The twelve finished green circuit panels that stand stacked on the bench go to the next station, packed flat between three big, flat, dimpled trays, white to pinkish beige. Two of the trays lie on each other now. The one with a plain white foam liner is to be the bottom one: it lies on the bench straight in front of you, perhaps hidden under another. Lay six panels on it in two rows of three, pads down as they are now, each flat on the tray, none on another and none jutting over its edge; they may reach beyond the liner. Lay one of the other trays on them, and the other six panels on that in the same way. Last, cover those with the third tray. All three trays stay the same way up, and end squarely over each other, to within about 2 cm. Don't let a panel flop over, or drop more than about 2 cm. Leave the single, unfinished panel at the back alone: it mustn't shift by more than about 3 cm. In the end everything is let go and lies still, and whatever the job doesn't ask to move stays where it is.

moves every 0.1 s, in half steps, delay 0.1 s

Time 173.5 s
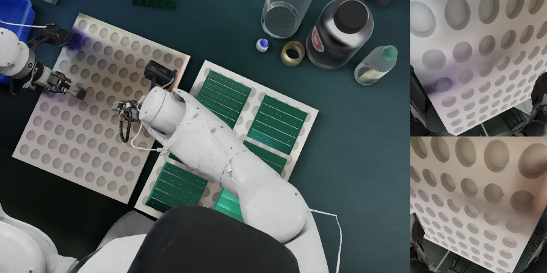C581 R452808314462591519584542466122e529716253 L411808331537591483585459466121e381689289

R492448502e527488507 L513450502
R490440501 L513442501
R492444500 L513446502
R494452502 L515452502
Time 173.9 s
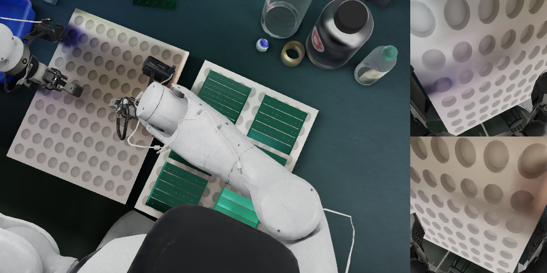C581 R452797315462591519584542466122e534713254 L411797330537591483585460467121e376685284

R494470502 L513472502
R492486502 L513486502
R492494500 L513494501
R494494500 L513494501
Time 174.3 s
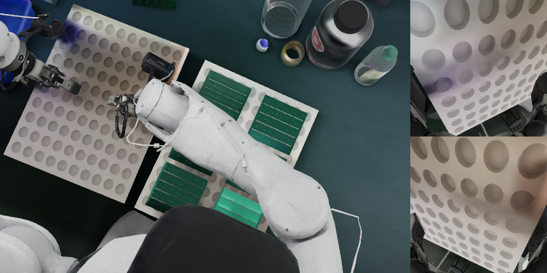C581 R452795315462590520584542466122e537711255 L411795331537591483585459467121e374684282

R491494498 L513496501
R491494498 L513496501
R494494500 L513496501
R491494498 L513496501
R503494495 L524496495
R514494490 L535496490
R531494483 L551494483
R540492478 L561494481
R549492474 L571492478501504496500
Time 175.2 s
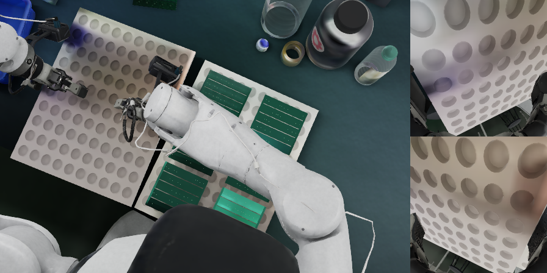C581 R459795312462591520584542466122e545711254 L418795327537591483585460467121e374684282

R552492473 L576492474501506496500
R556494471e571476492 L580492473501506498500
R558492471501502502500e566468492 L580492473
R561494472 L579492471501504496500
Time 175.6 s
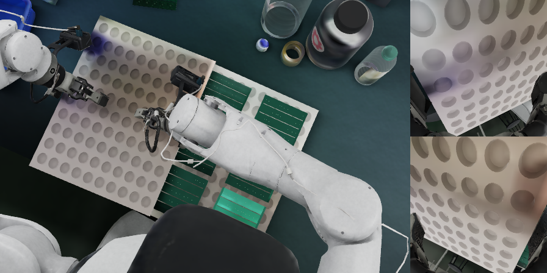C581 R469795307462590519583543465122e557709253 L429795323536592483585460466121e375683283

R558494471 L579492471500504494500
R558494471 L579494469501504496500
R559494473 L578494467
R559494473e554468478 L578494467
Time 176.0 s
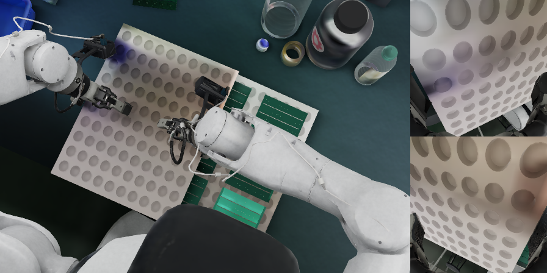C581 R484794300462590520583542465122e571704248 L444795317536592483585460465121e379683287

R558494471501502502500e552466477 L578494467499504496500
R561494472 L577494465499506496500e523510521
R559494473 L577494465499504496500e524512520
R559494473 L577494465
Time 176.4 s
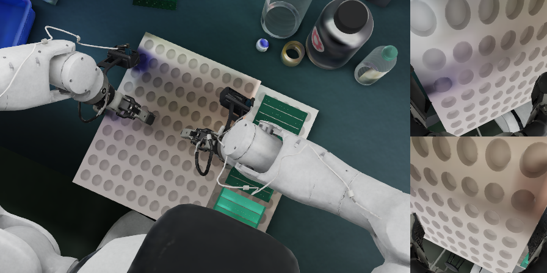C581 R495794295462590520583542464122e580700244 L456795313536592483584460465121e383683290

R558494471 L576494466
R558494471 L576494466499506496500
R558494471 L577494465499506496500
R558494471501502502500 L577494465
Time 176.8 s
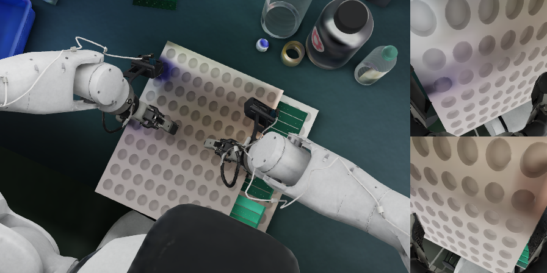C581 R510794289463590520583542464122e591696235 L470795306537591482584459464121e391685296

R558494471 L576494466
R556494471 L576494466
R551496475 L570494468
R533496484 L549494476
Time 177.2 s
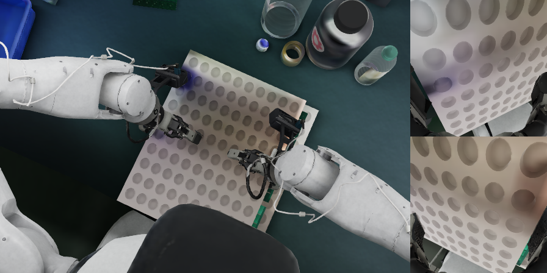C581 R521794284463590520583542463122e597694228 L482795302536591482584459464121e398686300

R521504488 L538504481
R518510489 L537512483
R516510489 L533510484
R505512495 L522510490e511520503
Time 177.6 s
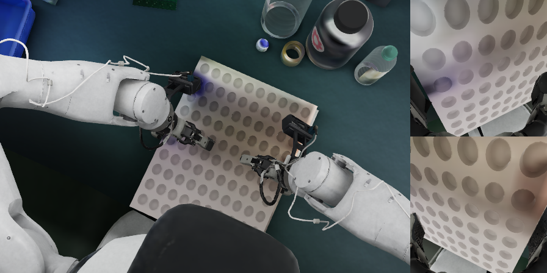C581 R528796281463591521583542463122e600693223 L488797299537591482584459463121e403688302

R498514499 L515510494e507520502
R494510500 L513506494
R498502499 L508500498
R503500497 L504498501
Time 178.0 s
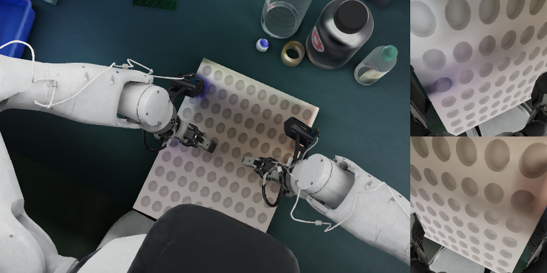C581 R529799280463590521583543463122e600694223 L489799298536591482584459463121e404691302

R507498496 L499496502
R510496493 L495496505
R512496492 L490496507
R509498495 L495496504
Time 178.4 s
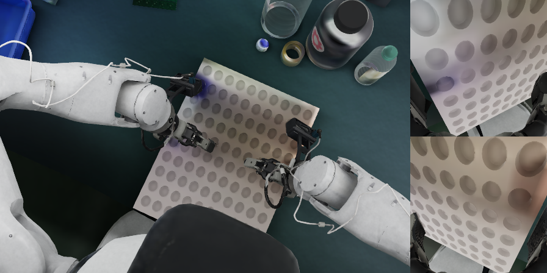C581 R530798280462590521582543464121e601694222 L488799299537591481583458463121e404690302

R506498498 L499496502
hold
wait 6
R500488500 L500488500
R498474501 L500476500
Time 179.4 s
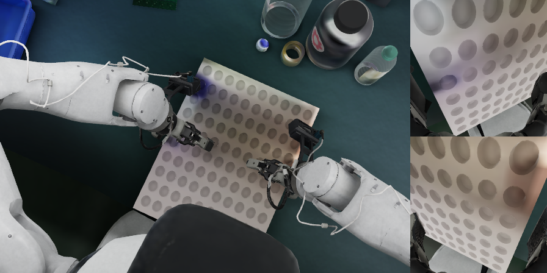C581 R531798279462590520582543464121e602692220 L487798299538591481583458463121e402689301

R500456500 L499456502
R502442501 L499442502
R509436502 L496436507
R514436498 L490436509
